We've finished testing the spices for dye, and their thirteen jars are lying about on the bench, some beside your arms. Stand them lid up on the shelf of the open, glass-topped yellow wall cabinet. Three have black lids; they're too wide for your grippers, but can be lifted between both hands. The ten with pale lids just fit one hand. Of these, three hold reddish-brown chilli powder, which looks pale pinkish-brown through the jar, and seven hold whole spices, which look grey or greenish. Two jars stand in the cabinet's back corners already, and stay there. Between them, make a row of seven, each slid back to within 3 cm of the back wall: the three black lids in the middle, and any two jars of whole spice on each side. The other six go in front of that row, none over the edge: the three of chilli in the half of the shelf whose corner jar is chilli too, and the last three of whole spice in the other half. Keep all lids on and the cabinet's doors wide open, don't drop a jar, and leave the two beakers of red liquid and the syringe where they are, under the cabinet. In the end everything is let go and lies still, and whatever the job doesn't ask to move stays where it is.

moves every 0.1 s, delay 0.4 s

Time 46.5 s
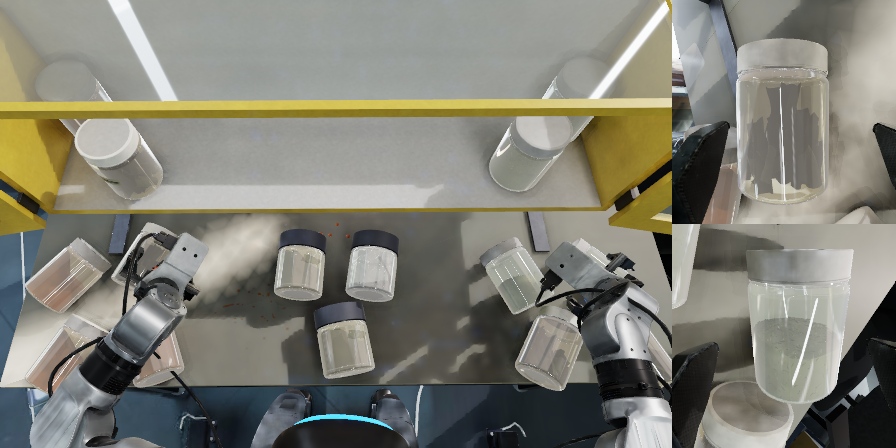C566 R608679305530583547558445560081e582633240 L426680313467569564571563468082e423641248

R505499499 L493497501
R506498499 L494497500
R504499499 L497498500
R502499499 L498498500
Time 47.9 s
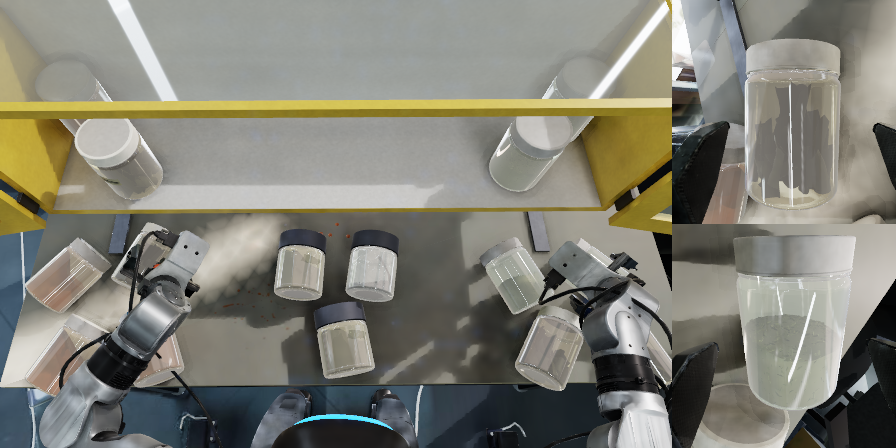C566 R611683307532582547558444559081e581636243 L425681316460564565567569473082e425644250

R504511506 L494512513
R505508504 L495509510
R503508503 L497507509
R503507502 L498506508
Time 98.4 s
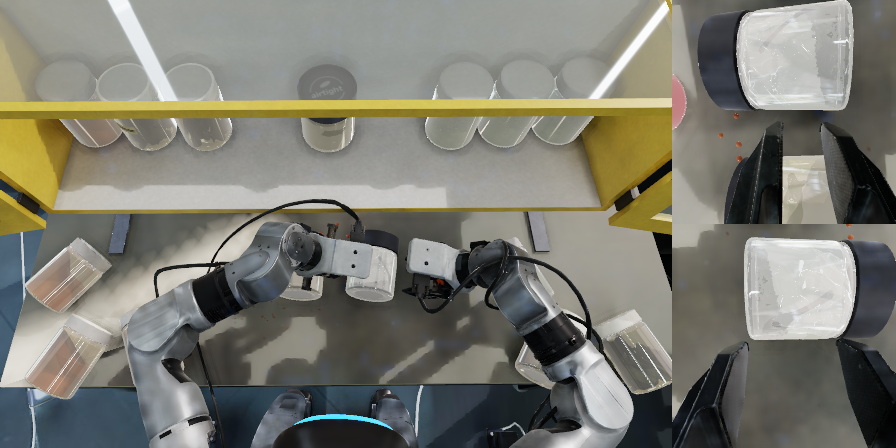C566 R529676305438577518516489598047e575638255 L505675309546588514484524404019e448635275

R500530513 L499528515
R503533514 L498529517
R505528513 L498526516
R504524510 L498522514
R504518507 L498516510
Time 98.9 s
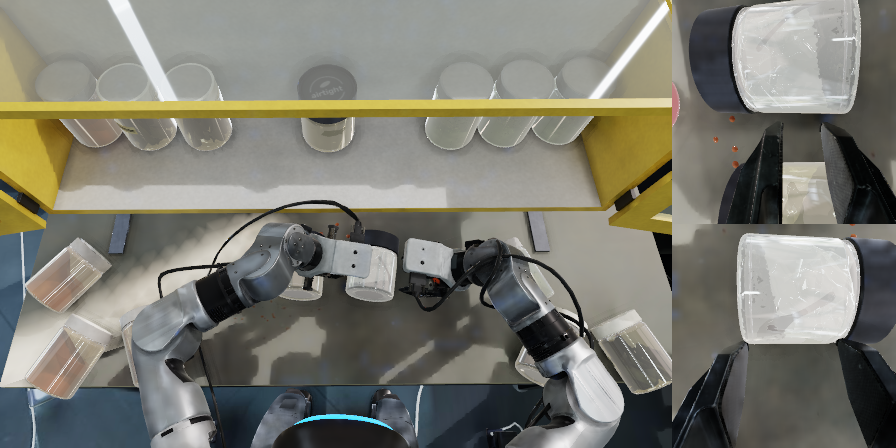C566 R528680307438576517514489598047e573640256 L505679310547587514485523404019e449637275

R504514505 L497512508
R499508502 L501507504
R495504500 L506504501
R490502499 L511502499
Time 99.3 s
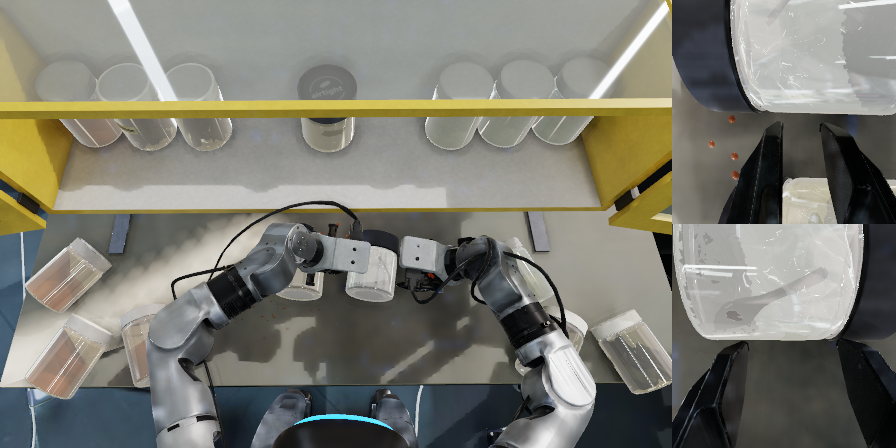C566 R528688312438577517514489598047e570645259 L505688315547587515486524404019e452642275

R486501500 L512501500
R485499500 L512500500
R484499499 L513498499
R485497498501497502500 L512496498
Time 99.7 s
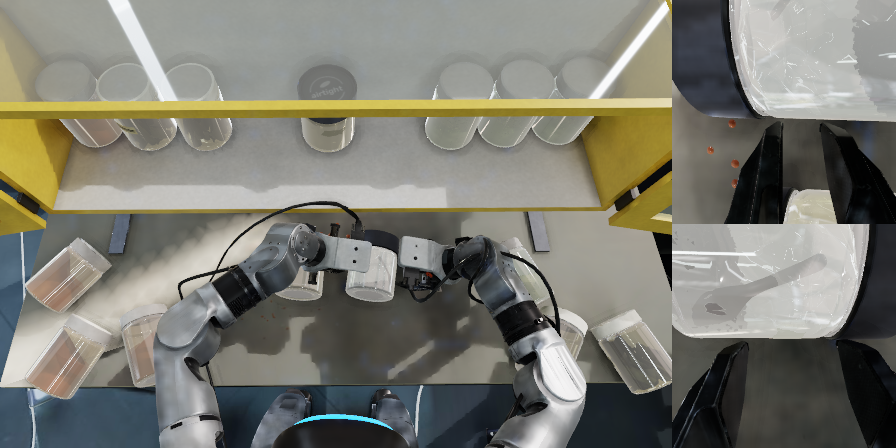C566 R528691313439577517514490598047e568646261 L507690316547587515486524404019e454643275

R487496497501496502500 L510495498502503499500
R488486494501496503500 L512486494502503498500
R488477491501496503500 L513477490501503498500
R491467488502496504500 L517467486502504498500
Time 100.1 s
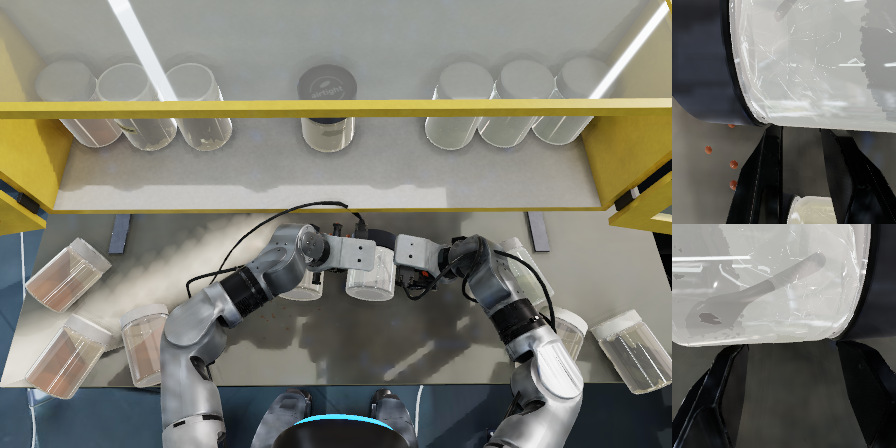C566 R528692313441579518517490598047e567646261 L507691317544588517489524404019e455643276

R493462487504496505500 L519462484503504498500
R496455482506495505500 L522457479505504498500
R498450479507495504500 L524453476507504498500
R499446478509495504500 L524448475509504498500
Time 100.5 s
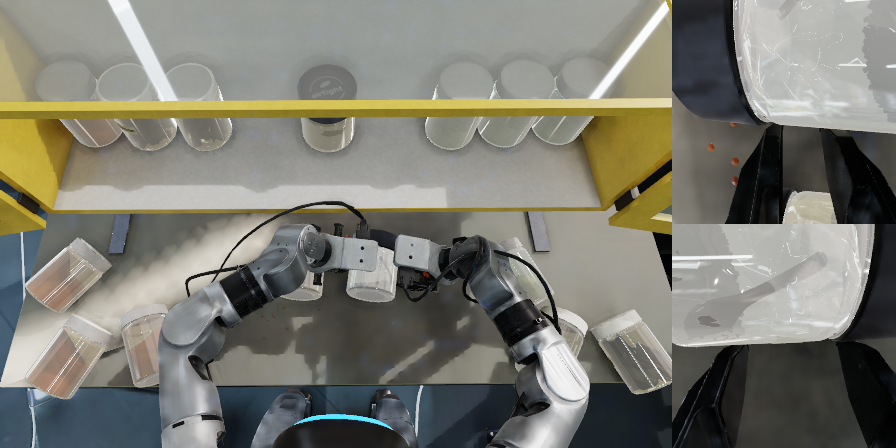C566 R528688312443580519517489598047e570643259 L507687316543588518490524404019e455641276

R498445478511495504500 L523448476511503499500
R495443481514493505500 L522446480514503499500
R497442485516494504500 L522445484516503499500
R494442494520492504500 L519446492520503498500
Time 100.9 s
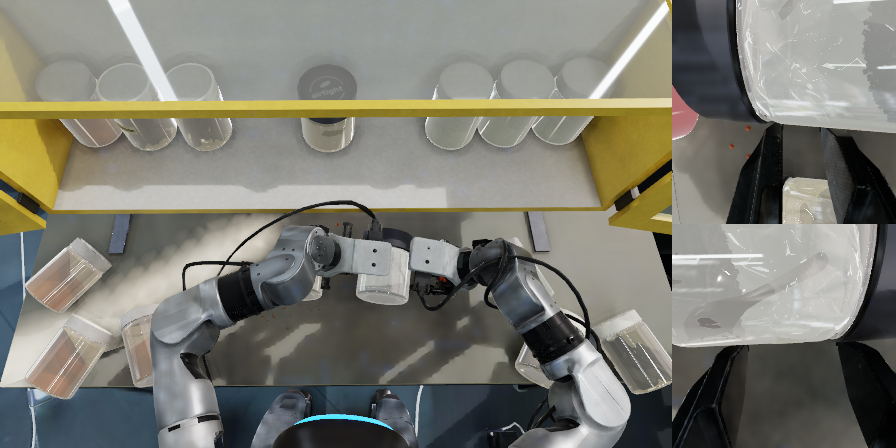C566 R532676307443579523517484597047e576637254 L511674311543587523490530405019e455635277

R492443499523491504500e504492488 L518448498522503498500
R490449508525491504500e501498496 L515454505523503499500
R490451513527491502500 L515458511525504499500
R488458519526491502500 L513464517526504499500
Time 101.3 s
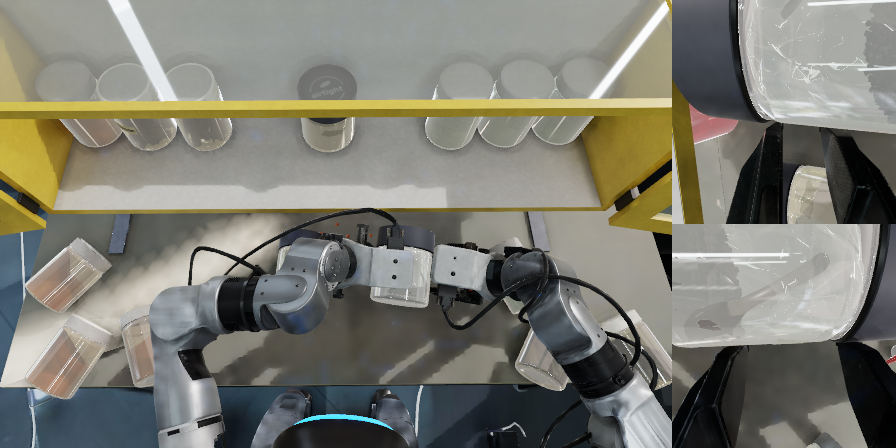C566 R537658302444576534517470594047e580629245 L516656306543583536491544411019e458625277

R486463521527490502500 L511468520527504500500
R485468524527490502500 L509472523527503501500
R484470524527490501500 L509475523527503501500
R483474525527491501500 L507477524527502501500
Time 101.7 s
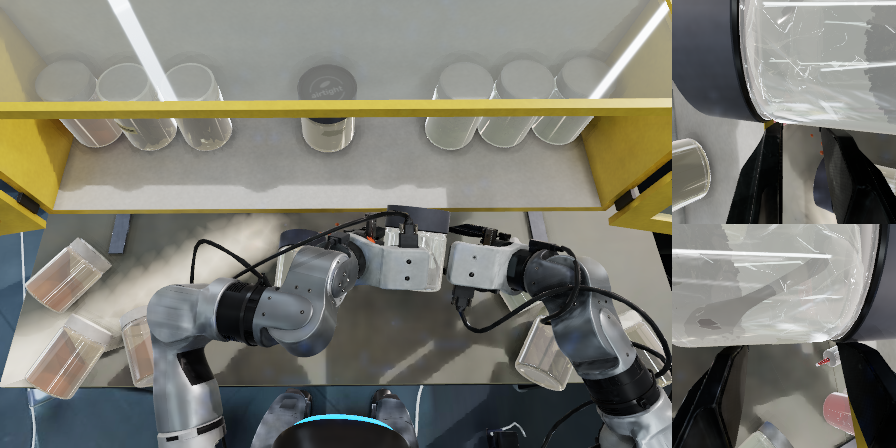C566 R539642307444564553514444582047e581627243 L518640310543569558494567426019e460618276

R482476524527491501500 L507479524527502501500
R481479523527490500500 L505482523527502501500
R480480522526490500500 L506483521527503502500
R479481520527490500500 L506484519527503502500
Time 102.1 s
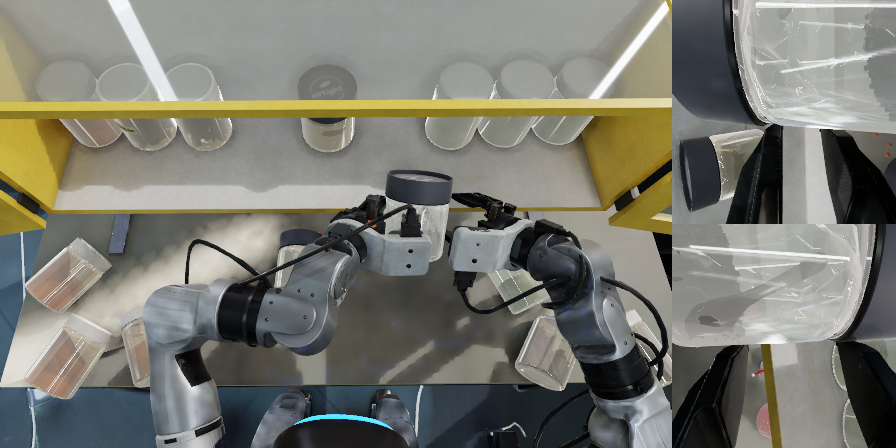C566 R538636317443550565510426566047e580629246 L517633318541552575496583444019e460618276

R479483517526490500500 L505485517527502502500
R478485514527489500500 L505487514526502502500
R477486512526489500500 L505488512526502503500
R478489510526490500500 L505492510526502503500
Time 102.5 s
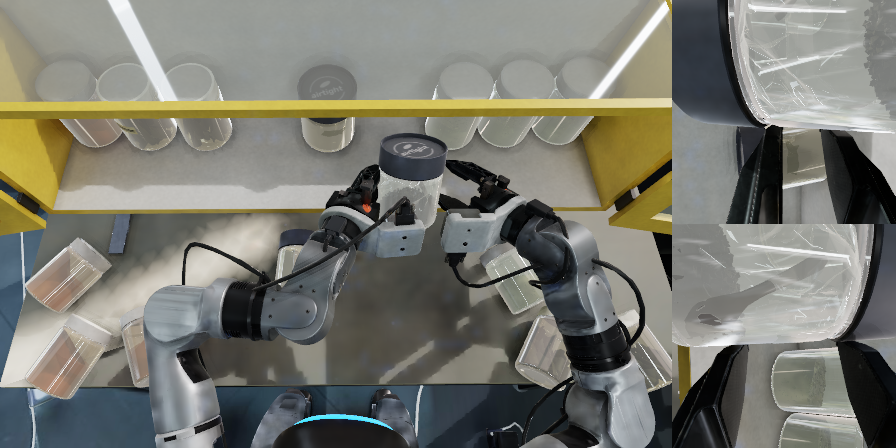C566 R536631327440532574506410544047e577634252 L515629328538529588497595470019e458621277

R478493507525490499500 L505495508526502503500
R480496501518491499500 L509497502518503502500
R482499496512491499500 L511499498512504502500
R483501494509492500500 L513502496509504502500
